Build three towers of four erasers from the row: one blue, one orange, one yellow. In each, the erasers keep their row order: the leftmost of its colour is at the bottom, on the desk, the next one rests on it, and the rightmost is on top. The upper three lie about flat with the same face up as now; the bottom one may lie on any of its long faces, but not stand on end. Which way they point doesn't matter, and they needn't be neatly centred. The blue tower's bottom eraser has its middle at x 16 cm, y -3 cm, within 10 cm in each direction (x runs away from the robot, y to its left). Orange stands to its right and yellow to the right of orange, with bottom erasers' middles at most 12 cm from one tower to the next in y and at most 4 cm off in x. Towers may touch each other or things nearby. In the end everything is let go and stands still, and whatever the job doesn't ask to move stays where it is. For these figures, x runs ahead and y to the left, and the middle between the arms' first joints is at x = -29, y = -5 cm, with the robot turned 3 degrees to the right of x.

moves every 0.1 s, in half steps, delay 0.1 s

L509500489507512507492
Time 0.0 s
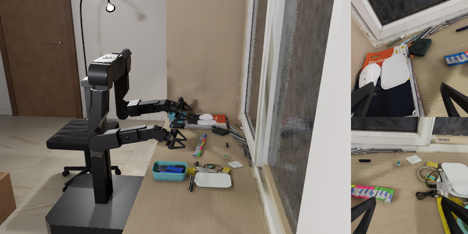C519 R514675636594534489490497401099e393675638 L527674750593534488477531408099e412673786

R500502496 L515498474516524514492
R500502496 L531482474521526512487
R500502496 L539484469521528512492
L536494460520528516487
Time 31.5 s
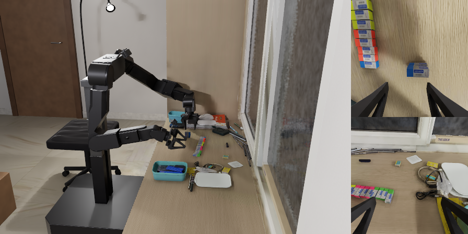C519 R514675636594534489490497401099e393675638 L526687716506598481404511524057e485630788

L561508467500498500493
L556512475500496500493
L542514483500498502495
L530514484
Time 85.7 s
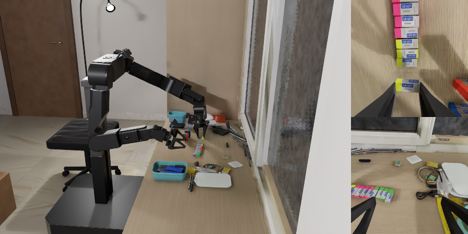C519 R514675636594534489490497401099e393675638 L538692693506598483404510524033e497618759

L426494488
L428492486494502501504
L436494489494502501500
L445498492494502501490
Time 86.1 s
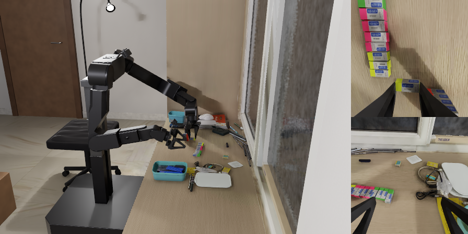C519 R514675636594534489490497401099e393675638 L525692690506598483403510523033e494626766

L457500497e478532523
L470502501498498500504e482528518
L480506502
L487506506498500498490
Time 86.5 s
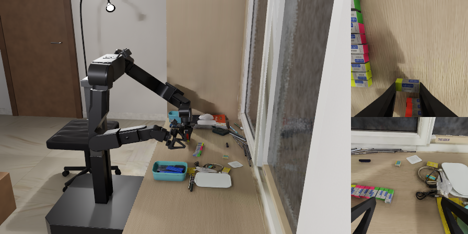C519 R514675636594534489490497401099e393675638 L516694688505598481403509523033e490631768

L489504507
L491504509500498498504
L495506511
L499508510500500498490
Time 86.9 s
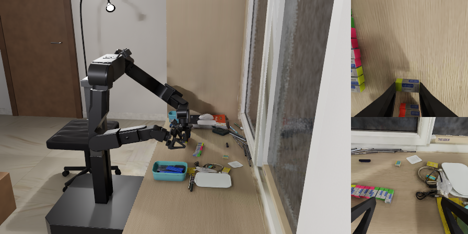C519 R514675636594534489490497401099e393675638 L514696687505598481403510522033e489634768

L501510510
L501510512500498500504
L501506512
L503502512500498500490
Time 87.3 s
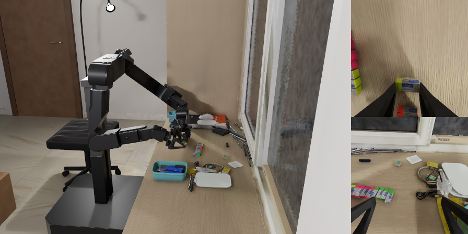C519 R514675636594534489490497401099e393675638 L513697687506598480403510523033e488635768

L505500511
L505500511500500500504
L505500511
L505500511502498498490
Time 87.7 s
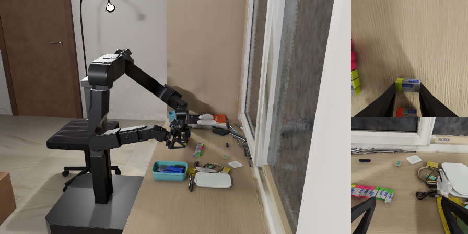C519 R514675636594534489490497401099e393675638 L513697687506598480403510523033e488635769

L505498507
L500498504500500500504
hold
L498498500500500500490
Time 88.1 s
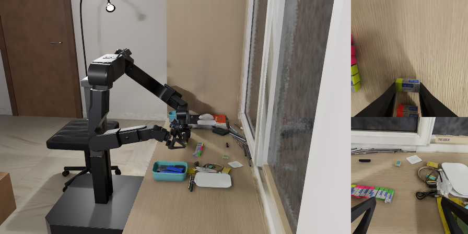C519 R514675636594534489490497401099e393675638 L514698688506598481403511522033e488635769

hold
L500498498500500500504
hold
L500500500500500500490
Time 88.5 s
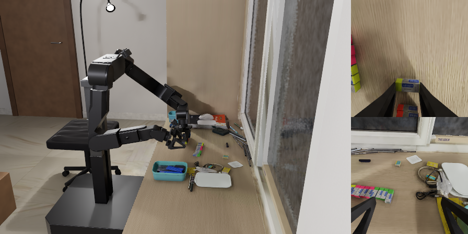C519 R514675636594534489490497401099e393675638 L514698688506598481403511522033e488635770

L500506500500500500507
L500510500
L500510500500500500525
L500508502500500500525
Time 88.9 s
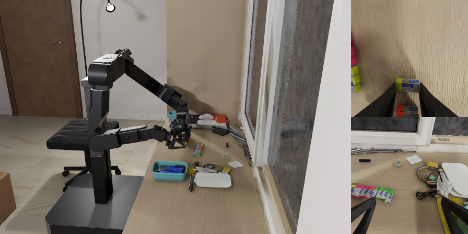C519 R514675636594534489490497401099e393675638 L514698688506598480403511522037e488635770

L498506500500500500516
L500506502
L500506502
L500506502
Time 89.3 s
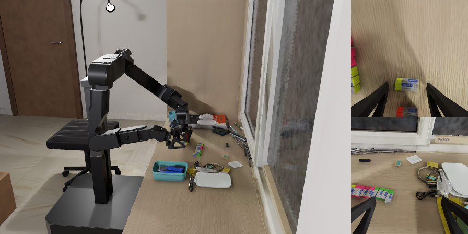C519 R514675636594534489490497401099e393675638 L513698688507598479403511522056e488635770

L498504502
L502492502
L508476499
L528462497
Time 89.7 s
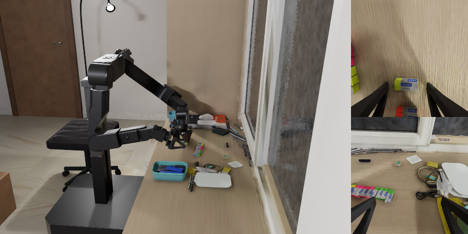C519 R514675636594534489490497401099e393675638 L513698688506598480403511522056e488634770

L548452496
L572454492
L581466489500498498500
L575482483500498500493
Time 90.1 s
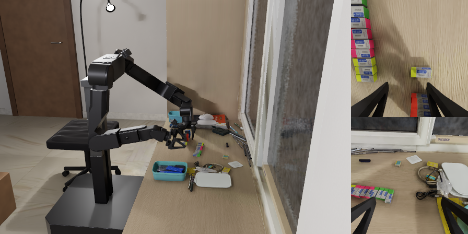C519 R514675636594534489490497401099e393675638 L521693690506598481403510524056e491629768

L564488479498500500493
L553494486500498500495
L543500491
L533502490
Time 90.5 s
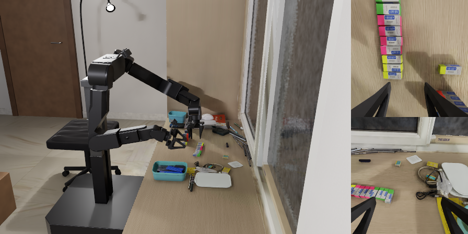C519 R514675636594534489490497401099e393675638 L532691688505598479403510523050e495623761

L527500487
L522496485
L520494486
L515498486
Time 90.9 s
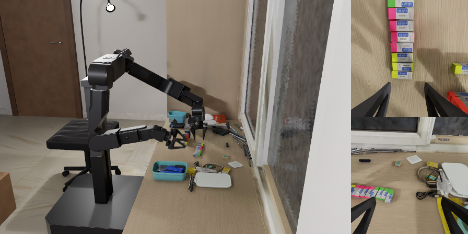C519 R514675636594534489490497401099e393675638 L537693688505598480403510522050e496621757

L513502486
L510504485
L508500485
L506494483
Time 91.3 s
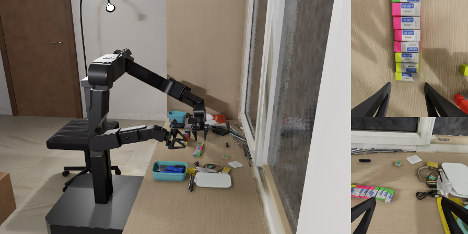C519 R514675636594534489490497401099e393675638 L539695688505598480403509522050e497620755

L504490485
L504488483
L502488484
L502488484
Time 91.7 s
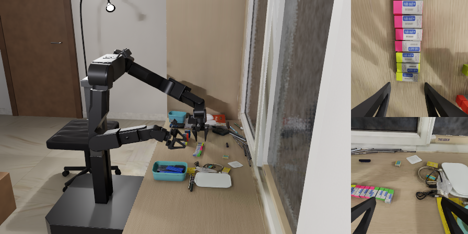C519 R514675636594534489490497401099e393675638 L539696688505598480403509522050e497620754

L500490486
L499496494
hold
hold
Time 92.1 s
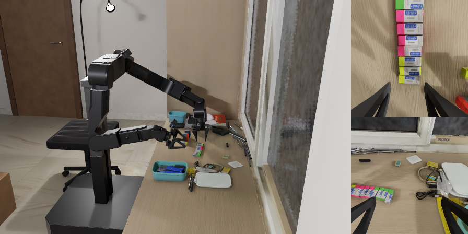C519 R514675636594534489490497401099e393675638 L539694686506598480403510522050e497619753

hold
L500508498
L498514500
L498518502
L496520502
L496520502
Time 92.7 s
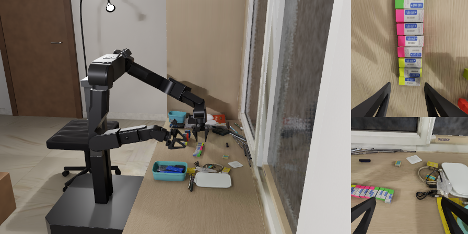C519 R514675636594534489490497401099e393675638 L540696686506598479403511523050e497619752

L494522501
L494522501
L492518503
L492514503
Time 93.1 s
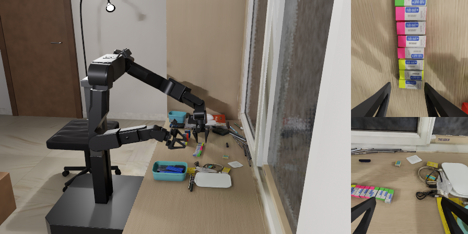C519 R514675636594534489490497401099e393675638 L540697686506598479403511523050e497619751

L494512503
L494510503
L494510503
L494508501
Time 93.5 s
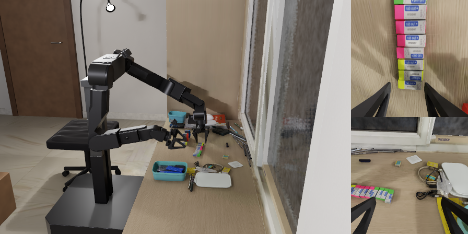C519 R514675636594534489490497401099e393675638 L540698686506598480403511523050e497619751

L496506500
hold
hold
hold
L500500500500500500476
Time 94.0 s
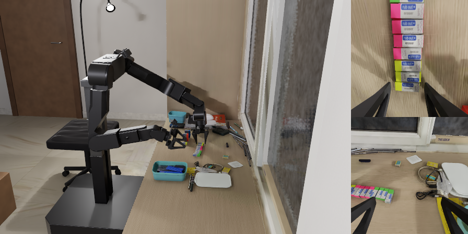C519 R514675636594534489490497401099e393675638 L539699686506598480403510523050e497620751

L500500500500500500476
L500500500500500500488
L500500500500500500493
L500500500500500500493
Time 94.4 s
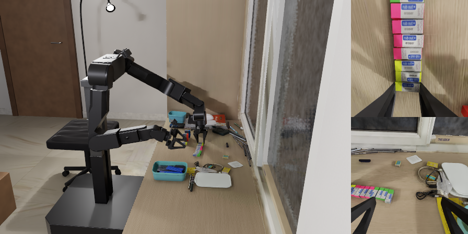C519 R514675636594534489490497401099e393675638 L539699686506598480403510523033e497620751

L500500500500500500493
L501498508
L504496516
L508486519
L515476522
L519464522
L520452518
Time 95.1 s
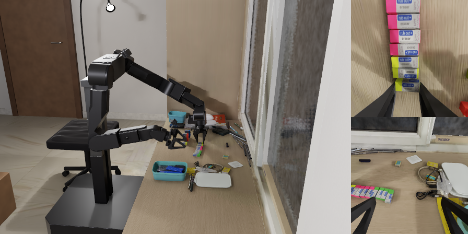C519 R514675636594534489490497401099e393675638 L539699688504598482403509523033e497620752

L505448507
L484456504
L460470501496504498490
L439484499496504500490
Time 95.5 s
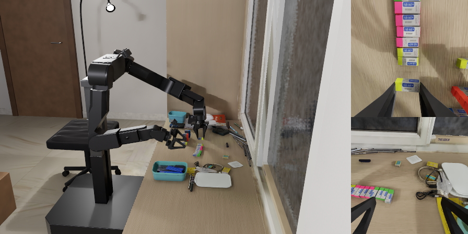C519 R514675636594534489490497401099e393675638 L538691690506598483403510522033e497620757

L431490498494504501504
L431488498494506499500
L440490501496504498490
L447494498
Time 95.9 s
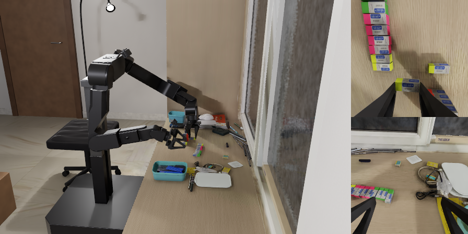C519 R514675636594534489490497401099e393675638 L525691689506598483404510524033e493626765

L460496501496502500504
L470498505
L479500508496500500490
L483502510
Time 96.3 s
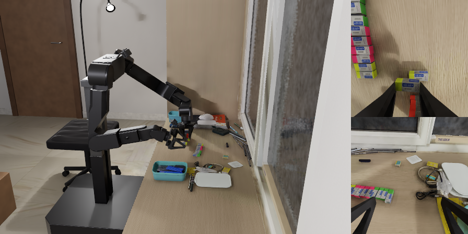C519 R514675636594534489490497401099e393675638 L517692687506598481404511526033e491630768

L485502510
L491500511500500500504
L495504513
L497508512500500500490
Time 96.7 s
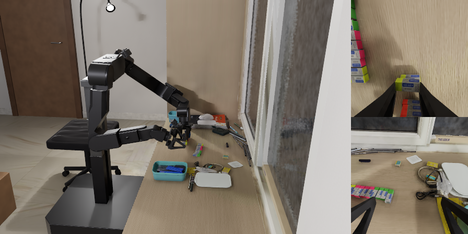C519 R514675636594534489490497401099e393675638 L514693687505598480404510526033e490632768

L497512512
L499508512500498500504
L502502514
L506498513500498498490
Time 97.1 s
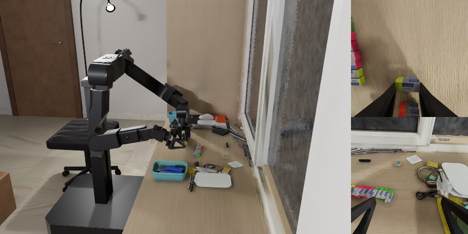C519 R514675636594534489490497401099e393675638 L513695687505598480404510526033e489633769

L505498511
L504498514500500500504
L502498514
L503498510500500500490
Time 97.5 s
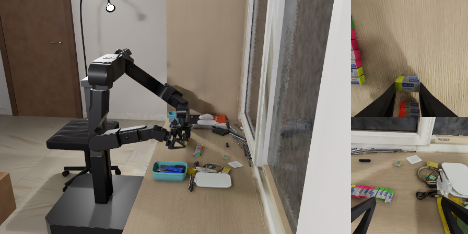C519 R514675636594534489490497401099e393675638 L514695688505598480404510525033e489633769

L502498504
L500496498500500500504
hold
L500498498500500500490
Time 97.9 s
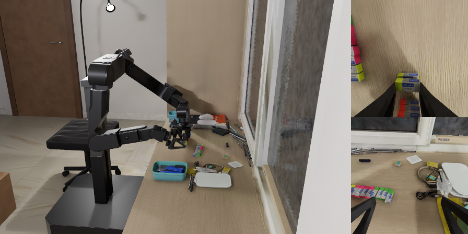C519 R514675636594534489490497401099e393675638 L514695688506598481404510525033e489633770

hold
L500498500500500500504
L500504500500500500508
L500510500
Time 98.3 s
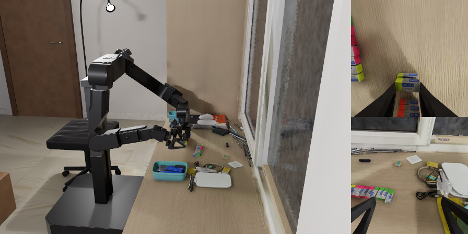C519 R514675636594534489490497401099e393675638 L514695688505598480404510526033e489633770

L502510500500500500525
L502508504502500500525
L500508504502500500516
L500506502
